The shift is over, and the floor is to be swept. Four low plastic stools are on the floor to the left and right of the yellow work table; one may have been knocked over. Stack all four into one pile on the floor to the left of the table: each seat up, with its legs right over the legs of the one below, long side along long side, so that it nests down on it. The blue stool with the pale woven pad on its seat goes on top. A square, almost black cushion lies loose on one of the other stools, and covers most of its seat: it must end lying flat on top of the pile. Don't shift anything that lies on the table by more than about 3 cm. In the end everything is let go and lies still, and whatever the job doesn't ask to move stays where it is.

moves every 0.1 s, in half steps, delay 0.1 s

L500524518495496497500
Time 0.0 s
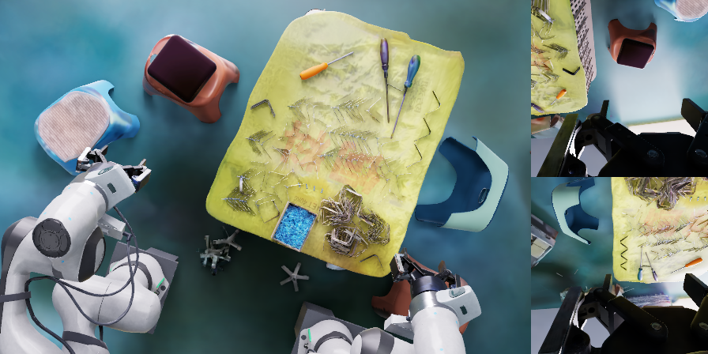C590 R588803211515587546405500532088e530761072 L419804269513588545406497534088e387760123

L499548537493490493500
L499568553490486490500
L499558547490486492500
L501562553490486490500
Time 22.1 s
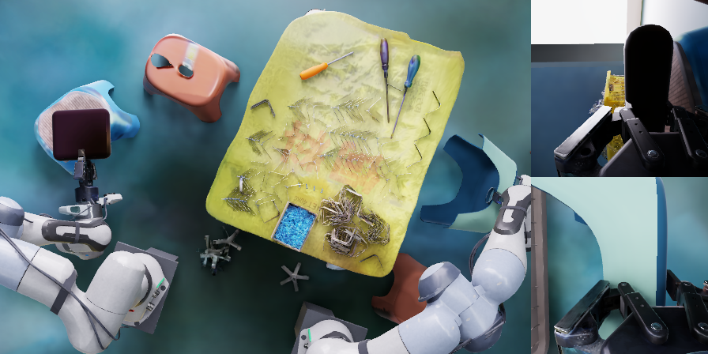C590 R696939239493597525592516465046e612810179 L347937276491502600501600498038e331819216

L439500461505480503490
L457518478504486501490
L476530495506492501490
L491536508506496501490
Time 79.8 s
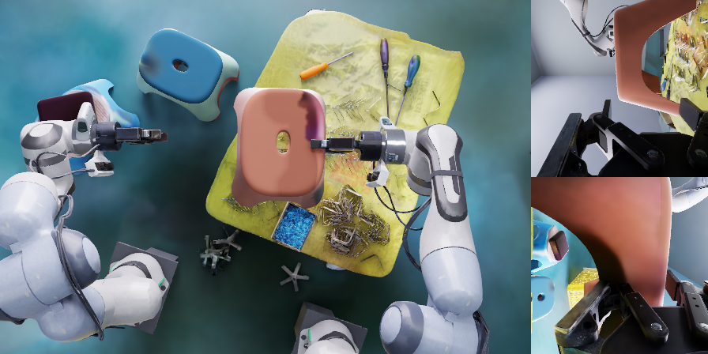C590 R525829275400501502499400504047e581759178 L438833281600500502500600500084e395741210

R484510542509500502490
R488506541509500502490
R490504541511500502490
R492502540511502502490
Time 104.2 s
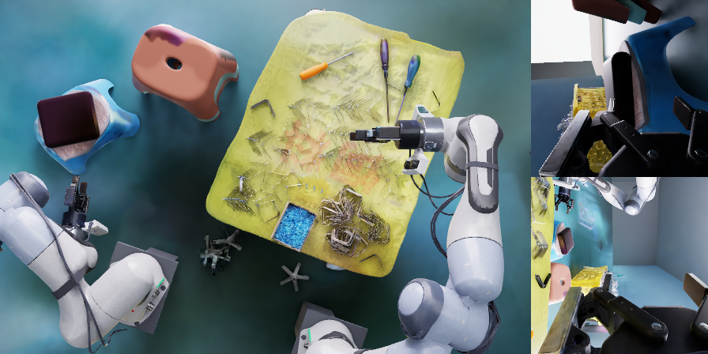C590 R550833281400500499500400500088e592773183 L342946253503528596501596472073e342817233

L469498476495484503500
L469498476495484503500
L470498475495484503500
L471496477495484503500
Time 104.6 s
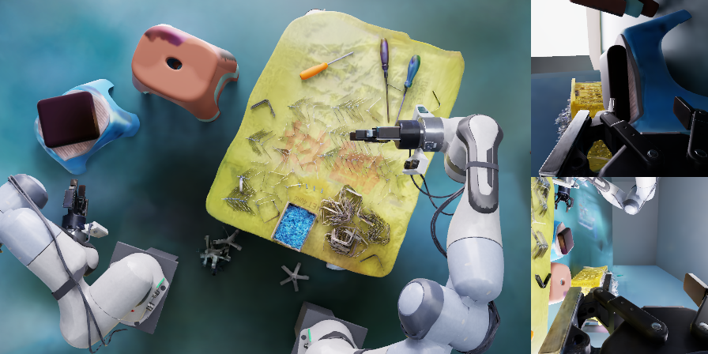C590 R550833281400500499500400500088e592773183 L340947251500529596501596471073e341818232

L474494481495486503500
L479490486495488503500
L481490488496490501500
L482488489496490501500
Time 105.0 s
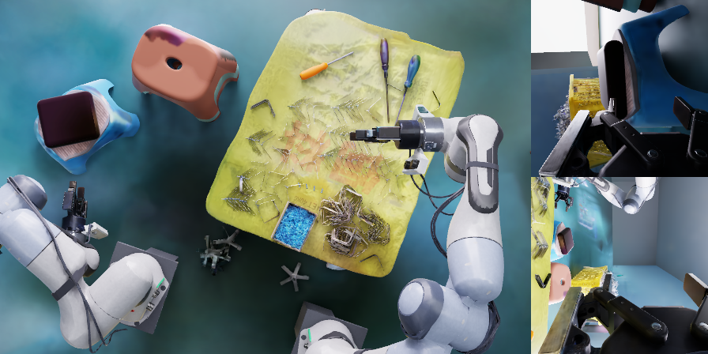C590 R550833281400500499500400500088e592773183 L339948250498529596502596471073e341818231

L482488489496490501500
L482488489496490501500
L486488491496492501500
L493486493
L496488499
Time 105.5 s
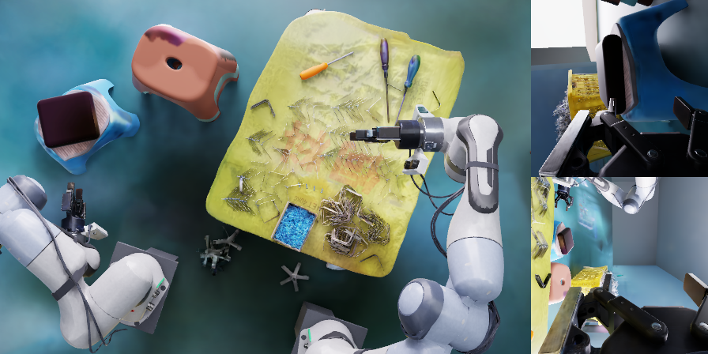C590 R550833281400500499500400500088e592773183 L337948248494530595501595470073e341818231

L499488504
L500490508
L502494508
L501500504
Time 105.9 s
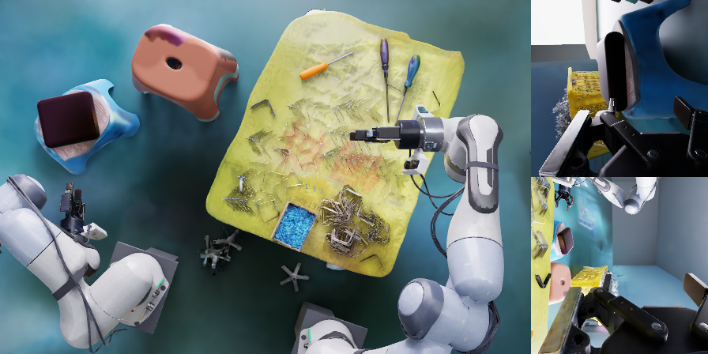C590 R550833281400500499500400500088e592773183 L337946248493531595502595470073e341817232

hold
L499506496
L499506496
L499506496
L500506498
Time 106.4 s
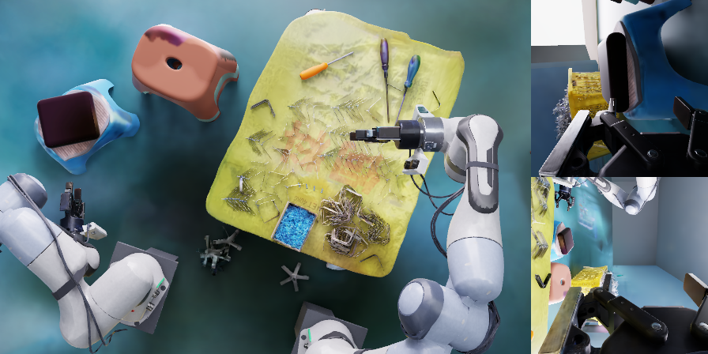C590 R550833281400500499500400500088e592773183 L337946248493531595502595469073e342816232

L500506500
hold
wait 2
L513520522511494502500
L525536542519488502500
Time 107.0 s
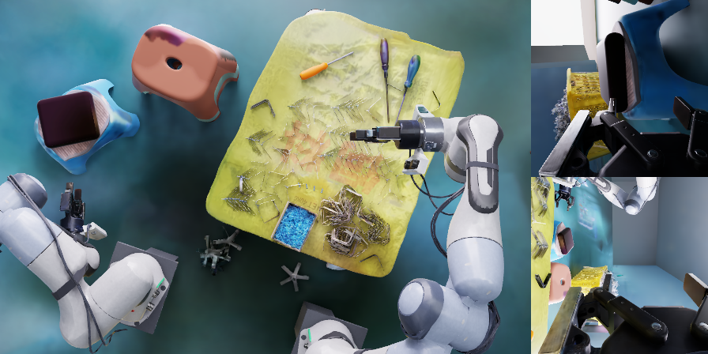C590 R550833281400500499500400500088e592773183 L337946249493531595502595469073e342818232

L532550555526486505500
L537560560532484508500
L537566560535482509500
L533564552535482509500e490630449
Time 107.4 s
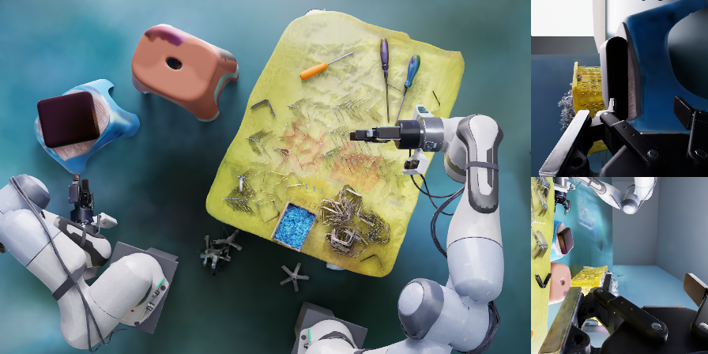C590 R550833281400500499500400500088e592773183 L343952258486521597505598480073e341826230

L521554561529486510500e495610454
L506544570524486509500
L487524576518490509500
L482512581512494508500
